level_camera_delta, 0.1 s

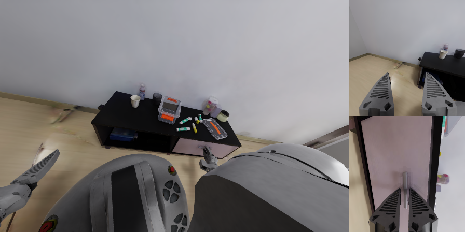R 484 684 422, 8 31 95, 3 -95 30, 28. L -364 440 133, -42 39 82, 89 0 46, 119. Base. Head -31 47. Camera 873, 20 66 73, 96 -28 0

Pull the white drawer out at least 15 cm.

R500500500500500500499 L500500500 B500500500
